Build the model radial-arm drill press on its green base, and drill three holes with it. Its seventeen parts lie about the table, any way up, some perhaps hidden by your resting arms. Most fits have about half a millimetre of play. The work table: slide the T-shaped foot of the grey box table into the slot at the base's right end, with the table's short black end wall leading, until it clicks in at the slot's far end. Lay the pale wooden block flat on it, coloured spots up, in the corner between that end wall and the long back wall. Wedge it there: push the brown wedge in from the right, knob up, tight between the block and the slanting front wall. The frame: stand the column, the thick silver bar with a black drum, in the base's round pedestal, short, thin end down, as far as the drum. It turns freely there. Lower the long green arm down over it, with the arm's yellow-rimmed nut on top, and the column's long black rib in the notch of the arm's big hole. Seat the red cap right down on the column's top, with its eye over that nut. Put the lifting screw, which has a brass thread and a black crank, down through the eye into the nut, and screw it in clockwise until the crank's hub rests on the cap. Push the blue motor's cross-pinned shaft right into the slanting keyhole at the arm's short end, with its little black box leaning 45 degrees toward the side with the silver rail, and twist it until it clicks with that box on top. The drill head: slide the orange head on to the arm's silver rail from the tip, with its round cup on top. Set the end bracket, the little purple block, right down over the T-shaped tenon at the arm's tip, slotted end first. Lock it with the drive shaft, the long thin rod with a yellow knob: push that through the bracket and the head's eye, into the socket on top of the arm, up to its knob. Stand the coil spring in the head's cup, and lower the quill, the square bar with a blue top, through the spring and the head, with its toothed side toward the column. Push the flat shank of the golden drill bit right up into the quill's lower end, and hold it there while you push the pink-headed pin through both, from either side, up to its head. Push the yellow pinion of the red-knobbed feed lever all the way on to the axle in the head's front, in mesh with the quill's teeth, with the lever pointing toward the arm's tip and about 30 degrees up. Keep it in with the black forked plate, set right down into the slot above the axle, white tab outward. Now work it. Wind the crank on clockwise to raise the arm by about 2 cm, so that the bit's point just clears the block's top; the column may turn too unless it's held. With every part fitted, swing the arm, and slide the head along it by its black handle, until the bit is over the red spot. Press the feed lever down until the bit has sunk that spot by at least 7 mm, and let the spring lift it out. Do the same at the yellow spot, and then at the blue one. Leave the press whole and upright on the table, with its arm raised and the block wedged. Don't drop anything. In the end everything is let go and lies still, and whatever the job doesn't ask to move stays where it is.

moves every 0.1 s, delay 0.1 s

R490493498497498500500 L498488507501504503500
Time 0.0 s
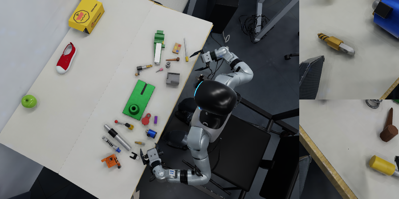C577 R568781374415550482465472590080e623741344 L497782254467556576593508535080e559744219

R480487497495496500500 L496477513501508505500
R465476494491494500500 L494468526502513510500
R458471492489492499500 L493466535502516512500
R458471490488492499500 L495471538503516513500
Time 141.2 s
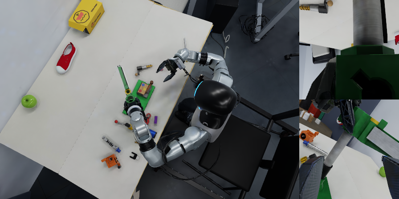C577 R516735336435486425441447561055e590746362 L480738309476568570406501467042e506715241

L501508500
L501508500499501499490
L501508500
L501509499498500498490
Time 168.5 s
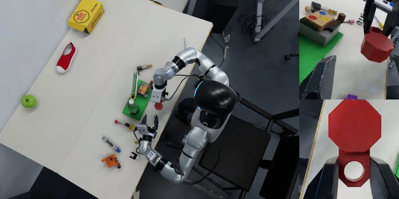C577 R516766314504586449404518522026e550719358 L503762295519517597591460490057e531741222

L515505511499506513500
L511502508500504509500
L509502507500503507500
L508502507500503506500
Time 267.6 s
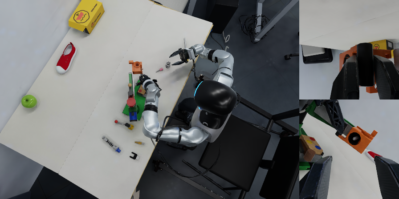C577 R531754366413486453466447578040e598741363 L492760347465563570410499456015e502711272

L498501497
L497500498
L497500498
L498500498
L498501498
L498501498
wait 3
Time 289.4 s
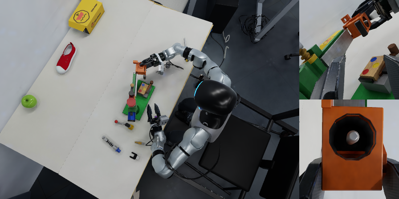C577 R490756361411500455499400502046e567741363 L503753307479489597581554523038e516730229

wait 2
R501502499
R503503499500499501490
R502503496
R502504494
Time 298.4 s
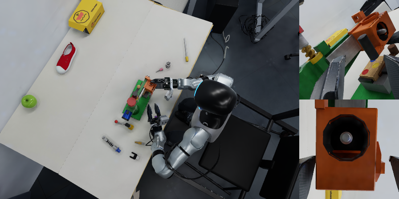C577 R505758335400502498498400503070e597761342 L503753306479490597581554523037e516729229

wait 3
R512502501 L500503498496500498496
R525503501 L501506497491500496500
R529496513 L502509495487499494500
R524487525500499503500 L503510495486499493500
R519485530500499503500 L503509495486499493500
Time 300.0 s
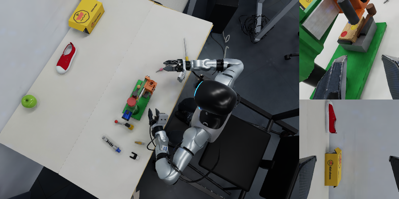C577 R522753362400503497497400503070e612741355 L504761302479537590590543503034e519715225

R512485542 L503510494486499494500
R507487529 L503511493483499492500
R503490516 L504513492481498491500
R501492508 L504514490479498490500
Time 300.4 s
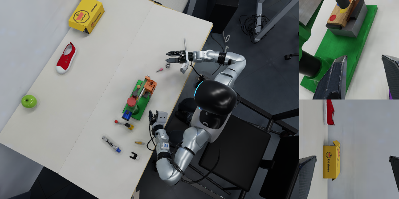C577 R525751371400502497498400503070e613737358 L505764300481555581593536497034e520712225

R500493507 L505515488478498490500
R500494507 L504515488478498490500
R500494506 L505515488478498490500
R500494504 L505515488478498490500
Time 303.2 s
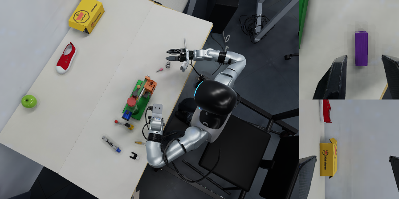C577 R525749373400501498499400503070e612736358 L509777291503597525599500489034e506716241

hold
L500503501
L500506502
L500508503
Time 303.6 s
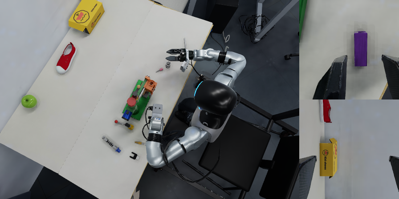C577 R525749373400501498499400503070e612736358 L509778291504597525599499489034e506717241

L500509503
L499509503
L498509502
L498508502
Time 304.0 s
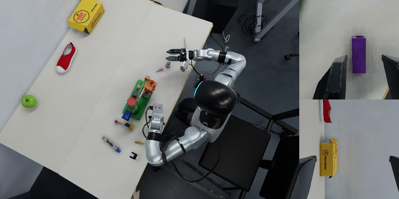C577 R525749373400501498499400503070e612736358 L510781292504597525599499489034e505719243

L499508503
L499508503
L499508503
L499508502
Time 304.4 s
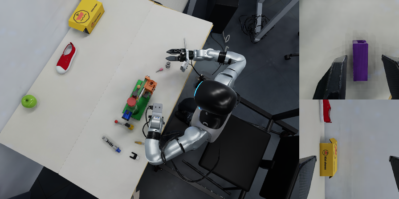C577 R525749373400501498499400503070e612736358 L509784293504597525599499489034e505721244

L499508502
L500508502
L499508502
L499508502
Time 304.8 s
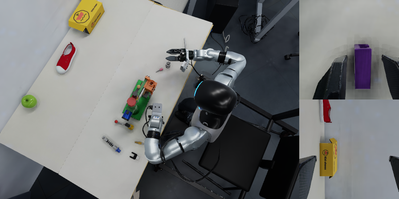C577 R525749373400501498499400503070e612736358 L509786294504597525599499489034e505723245

L499508502
L500508502
L500507501
L499505501
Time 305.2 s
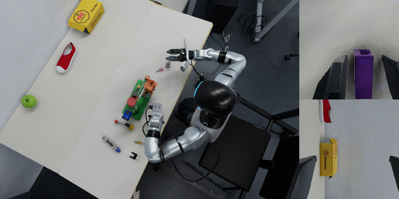C577 R525749373400501498499400503070e612736358 L509788295504597525599499490034e504724245

L499502500
hold
hold
hold
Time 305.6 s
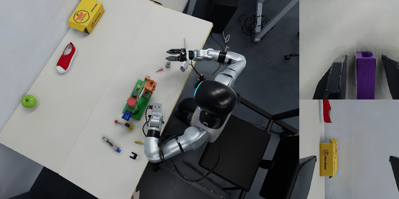C577 R525749373400501498499400503070e612736358 L509789295503597525599499490034e504725246

L500501500500501500466
L500500500500501500466
L500500500500500500479
L500500500500500500485
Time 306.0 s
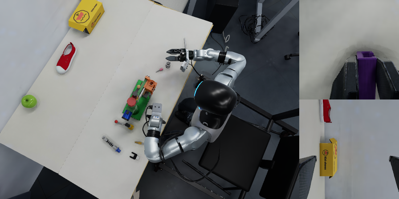C577 R525749373400501498499400503070e612736358 L509789295503597525599500489015e504725246

L501500500500500500485
L500500500500500500485
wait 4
R499498494497496501465 L500486501502499499490
R498496489493493502465 L500473502504499498490
R497493481489489504478 L501465505510497495490
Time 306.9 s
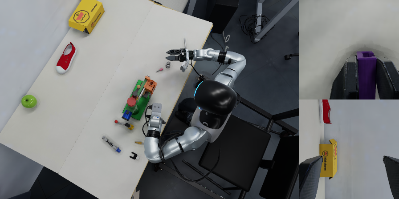C577 R525748372400499495500400505040e612736358 L508785295502596527600500490015e505722243

R497491476486486505500 L503466509516496492490
R497490473484484506500 L502470512520494491490
R498490473483484506500 L502472515522494491490
R498491473483484506500 L501474516522494492490
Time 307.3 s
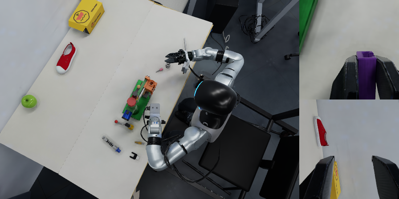C577 R523744364403490479505402521036e609737360 L509775296510589545599490498015e509717236

R498491473483484505500 L499473516523495492490
R498491472483483505500 L499473516523495492490
R498491472483483505500 L498473515523494493490
R498492473483483505500 L498472514523493493490
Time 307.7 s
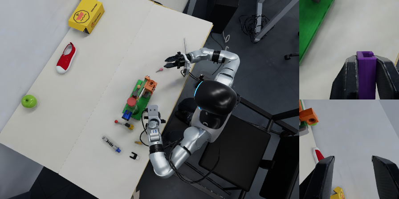C577 R521740355410477464507409540036e604740361 L509768300514574566598480501015e514714230

R498492473483484505500 L498472513522493492490
R498492473483484504500 L498471514523494491490
R498491472484483504500 L497472513523494491490
R498491473484483505500 L496473512522493492490
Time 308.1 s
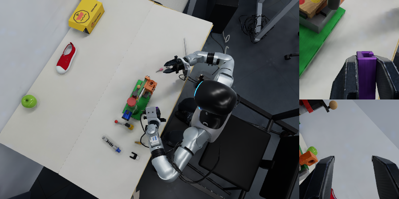C577 R519736345421461452504420559036e597745361 L509758305515550585595468502015e518713226

R499491473484483505500 L496474510521492491490
R499491473484483505500 L496473510521492491490
R499490473484483505500 L497473509521492491490
R498490473484483505500 L498473510522493491490
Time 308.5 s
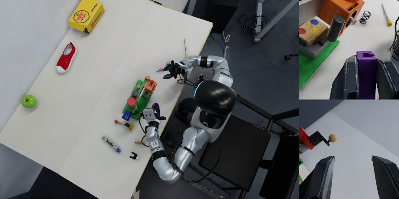C577 R518732337433448448498431572036e591749360 L507751307511530595591459503015e519713226

R498491473484483505500 L498474510522493491490
R498491473484482505500 L498474510522493491490
R499491473485482505500 L498474508521493491490
R500494481490488503500 L499473508521493491490
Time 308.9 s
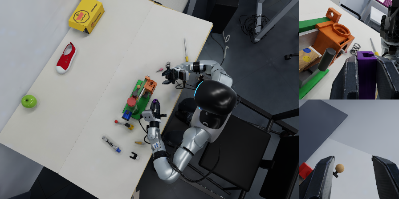C577 R517728328448433447488445582036e583753357 L507742311504505600586450499015e518718226

R501499490495494501500 L499473508522493491490e499524500
R501500495 L498474508522493490490e499529502
R501500496 L496471508522493492490
R501500496 L496468508522493494490
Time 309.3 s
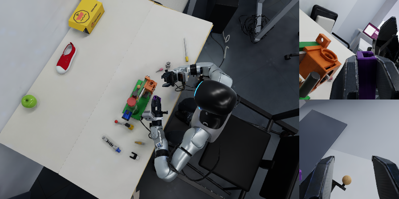C577 R516728327450431448485448584036e580754355 L506735314495480598580440492015e517726227

R501500496 L498472507521493492490
R501500497 L498473507521492492490
R501499498 L499473506521493493490
L500481503513495496490
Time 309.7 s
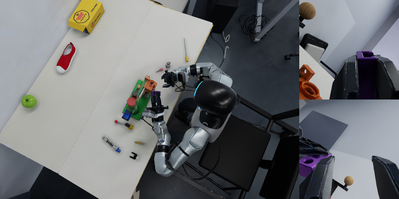C577 R517728326450430448484448584036e580754355 L505726317483457589574435483015e517736231

L499484502512496496490
L499484502511496496490e505523512
L501482503514496496490e506526516
L500488501508497499490
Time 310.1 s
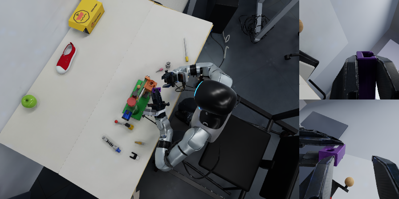C577 R517728326451430448484448584036e580754355 L505721318474446580570432477015e518745236

L501490501507497500490
L501491501506497499490
L501489502508497498490
L501490501508498498490
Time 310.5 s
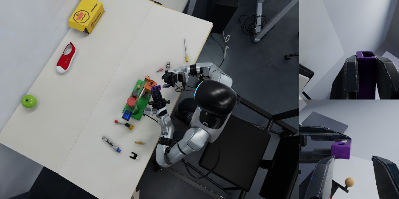C577 R517728326451430448484448584036e580754355 L504718319471442576569433475015e518749240

L501490501508498498490
L502491501506498498490
L502494501504499499490
L503497500
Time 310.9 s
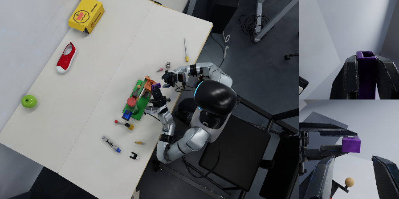C577 R517728326451430448484448584036e580754355 L504716320467437571568432472015e519751243

L502498499
L503498499
L503498499
L503498499
L503498499
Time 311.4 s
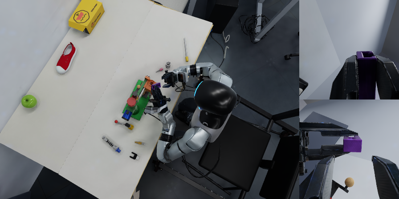C577 R517728326451430448484448584036e580754355 L504716320467437570568433472015e519752244

L502499500
hold
hold
hold
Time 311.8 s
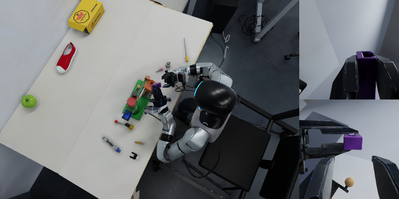C577 R517728326451430448484448584036e580754355 L504716320467437570568433471016e519752244

hold
R498498498
R497496497
R496495496
R495494496501499500500
R495494496
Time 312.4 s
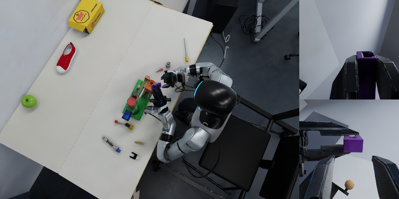C577 R516726325451430447484448584036e579754355 L504716320467437570568433471016e519752244

R495495495
R495495496
R495495496
R496495496
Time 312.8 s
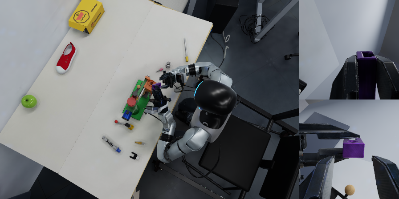C577 R514724323451431446483447583036e578754356 L504716320467437570568433471016e519752244

R496495496
R496494495
R496494495
R497495497
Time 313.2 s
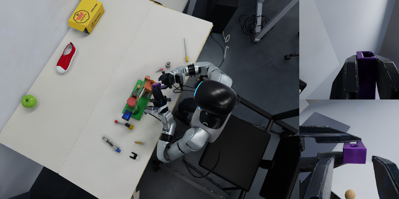C577 R512723321451431446483447583036e576753356 L504716320467437570568433471016e519752244

R496495497
R496494497
R496493496
R497495497
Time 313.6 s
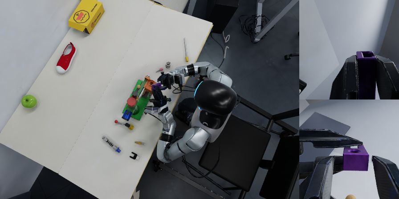C577 R511721320451431446483447583036e575753356 L504716320467437570568433471016e519752244

R498497498
hold
hold
hold
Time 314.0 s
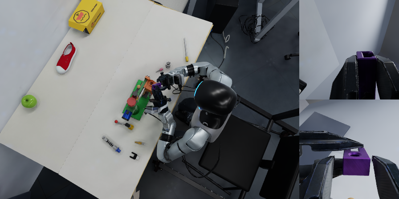C577 R511721320451431446483447583036e575753356 L504716320467437570568433471016e519752244

R500499500499500500464
R500499500500500500464
R500500500500499500478
R500500500500499500478
